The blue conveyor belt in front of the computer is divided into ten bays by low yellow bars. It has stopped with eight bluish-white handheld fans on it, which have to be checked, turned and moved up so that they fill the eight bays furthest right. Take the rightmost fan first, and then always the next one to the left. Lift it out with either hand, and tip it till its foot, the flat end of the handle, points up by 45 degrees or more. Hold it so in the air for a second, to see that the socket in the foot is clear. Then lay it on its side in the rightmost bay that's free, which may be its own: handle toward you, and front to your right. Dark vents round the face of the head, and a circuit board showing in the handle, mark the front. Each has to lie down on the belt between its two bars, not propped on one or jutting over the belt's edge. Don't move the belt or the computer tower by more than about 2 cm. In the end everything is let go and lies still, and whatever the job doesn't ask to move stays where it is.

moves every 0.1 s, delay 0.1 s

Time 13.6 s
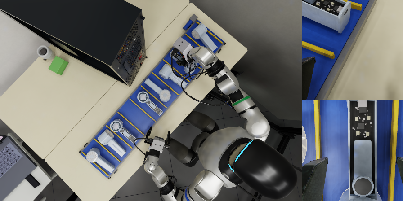C587 R539699317473594523564499577058e575653277 L514702230526548583595500470082e531679155

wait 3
R499505500
R499510501501500499500
R499519502502501498500
R501526503502501497500
R501524503501501498488
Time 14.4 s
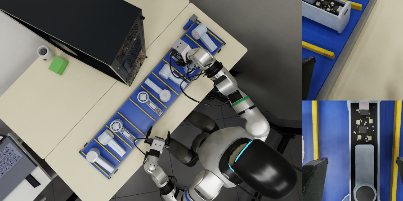C587 R538703317474593525564497577058e574654276 L514702230526548583595500470082e531679155

R502519504501501499488
R502511502500500499464
R501506501500500499469
R502503500500500499483
R501502500500500499488
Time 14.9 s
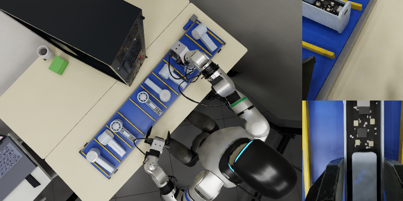C587 R538708318475594526564496577029e573655275 L514702230526548583595500470082e531679155

R501502500500500500488
R502502500500500499488
R501496501502497499490
R502490502503494498490
R503481502506483496490
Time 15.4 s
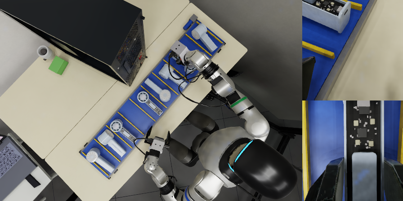C587 R538708318476593526563494578029e574655275 L514702230526548583595500470082e531679155

R503475502510474494490
R507474499513463489490
R508476493513455485490
R511482489511451481490
R511488485509449479490
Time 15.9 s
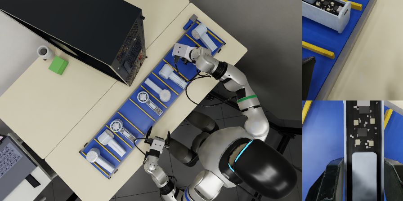C587 R542698318476593528519476595029e584653280 L514702230526548583595500470082e531679155

R510490484506449479490
R512492485504450478490
R513495485501451478490
R514495486499451478490
R514497486497452479490
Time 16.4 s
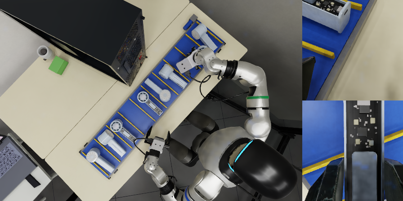C587 R549695311489598518440479577029e593645282 L514702230526548583595500470082e531679155

R514497486495453481490
R513499487493456485490
R512499487492457487490
R509501487490458491490
R508504486489459493490e491497499
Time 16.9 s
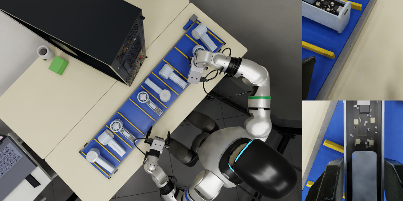C587 R556697303508599506402507518029e594644282 L514702230526548583595500470082e531679155

R506508484487460496490e488499499
R506511482485461498490
R502514482485464501490
R500515484486468503490
R498514488490479504490
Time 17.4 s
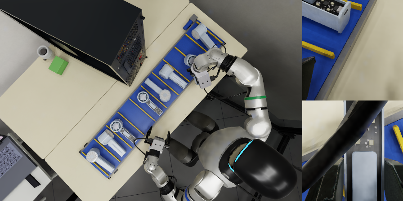C587 R559703295516599493411511456029e589646281 L514702230526548583595500470082e531679155

R497512491493488504490
R496506497497496503490
R496501500
R497498502e499496500
R497498502500502502490
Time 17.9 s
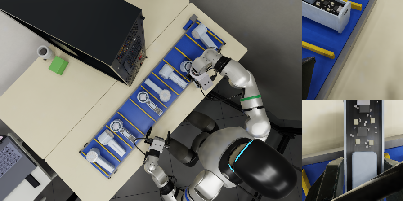C587 R559707291516598488420505440029e585650281 L514702230526548583595500470082e531679155

R498498502
R498498502500502502490
R497497502
R499498501
hold
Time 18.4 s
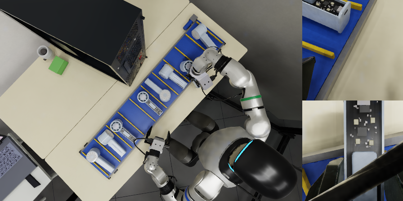C587 R558707292514598488419505441029e585649281 L514702230526548583595500470082e531679155

hold
hold
hold
hold
hold
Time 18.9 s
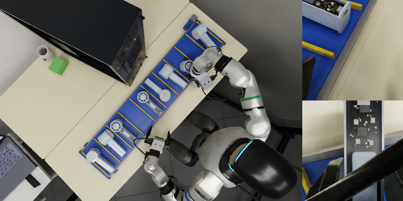C587 R558707292514598488419504441029e585649281 L514702230526548583595500470082e531679155

hold
R501503503
R502507505
R503509505
R504511503
R503509501501500500521
R503507501501500499521
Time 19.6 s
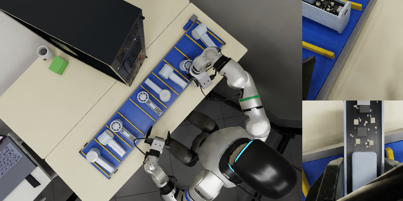C587 R558709293512598487419503442032e583651280 L514702230526548583595500470082e531679155

R503499500500500499515
R504492499
R502478498
R500469498
R498471497495519504500
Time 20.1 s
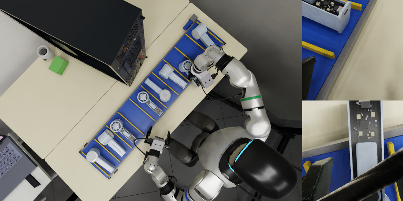C587 R558704294512599489419503442049e586648281 L514702230526548583595500470082e531679155

R498477497491537509500
R499485494483546515515
R496491489478544521515
R497496487473540526508
R497496487472536530500
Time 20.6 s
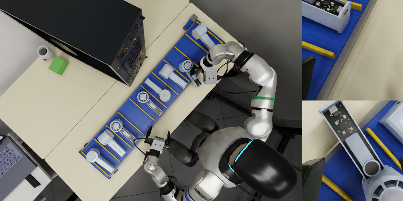C587 R559695293481594471402479496063e601642281 L514702230526548583595500470082e531679155

R496496487471533534500
R496495489471531537500
R498494490471530539500
R500494492471530539500
R503494495472532538500
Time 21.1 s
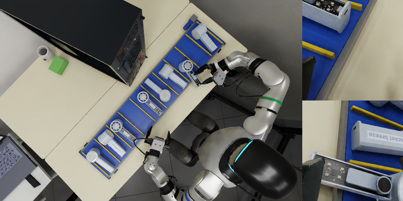C587 R559695287424553462436450558064e615648278 L514702230526548583595500470082e531679155

R504495495473533536500
R507496497476534531500
R508497496478532527500
R509501493478533522500
R509503493478535519500
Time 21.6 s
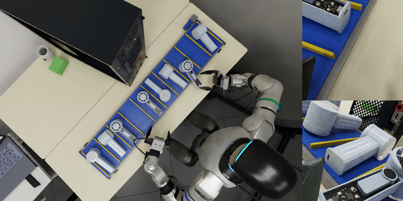C587 R561695286400500502502465594064e621662272 L514702230526548583595500470082e531679155

R508505493479540513500e527518470
R508506493479544508500e525518467
R505504494482542502500
R503502495485538497500
R502504495489527494500
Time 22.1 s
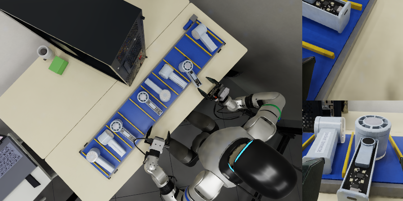C587 R565698285423496564564498577064e630671261 L514702230526548583595500470082e531679155

R501505494491518494500
R502505495495509496500
R502502495497504498500
R502501495
R502500495
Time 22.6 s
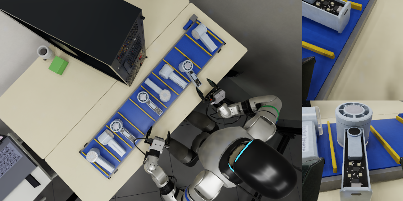C587 R565700286440506579579499561064e629675259 L514702230526548583595500470082e531679155

R502501495
R502501494
R501500495
R500499496
R500500498
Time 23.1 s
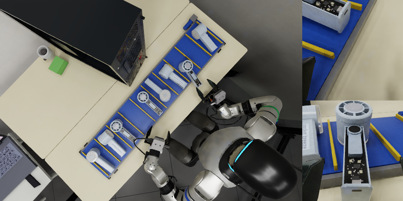C587 R565700285440507579580499561064e629675258 L514702230526548583595500470082e531679155

hold
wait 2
R498505502500499500500
R496509505
R492516510499498499500
R490522514499497499500
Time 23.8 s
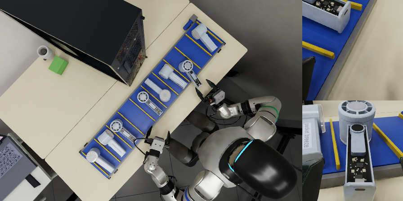C587 R564701285438506578579500562064e629676258 L514702230526548583595500470082e531679155

R491521513499498499485
R494518511499500499485
R497510507499501499460
R499505504500501499467
R500502502500500499480
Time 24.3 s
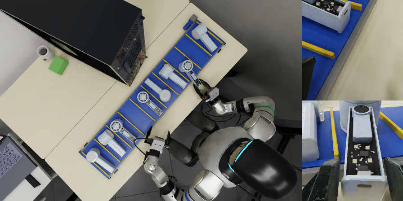C587 R561708289437508577577500564033e625679258 L514702230526548583595500470082e531679155

R500501502500500500488
R500501502500500499488
R500501502500500499488
R500494504501499498490
R501487506502497497490
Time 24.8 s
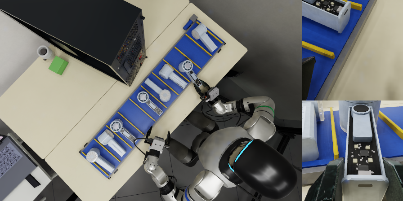C587 R561708289436508576577499564030e625678259 L514702230526548583595500470082e531679155

R506483515507487492490
R510481522511477489490
R513481530515470484490
R512481534517468482490
R508478538520469480490
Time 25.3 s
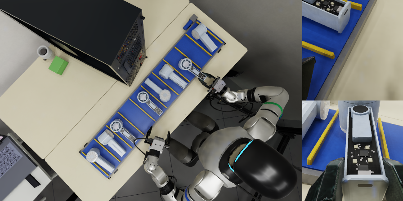C587 R565703297418513555551474582029e628664267 L514702230526548583595500470082e531679155

R505475540522470480490
R501472540523472477490
R500470542525473476490
R495465542527476474490
R493463541528479472490
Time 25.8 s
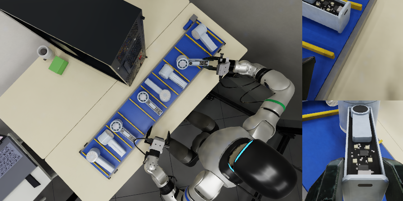C587 R564694311408535517491440579029e624653273 L514702230526548583595500470082e531679155

R488463535527484466490
R486463533526490463490
R483468527519496464490
R482472524513502466490
R486481519506506475490
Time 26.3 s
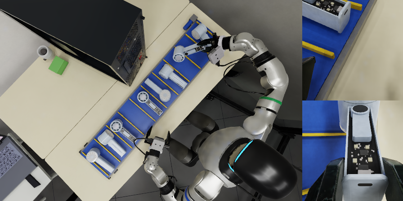C587 R555680322433573513439436547029e613645279 L514702230526548583595500470082e531679155

R494485517503508482490
R501491512501506491490
R501491508502504498490
R500491505502502502490
R497489503502501504490
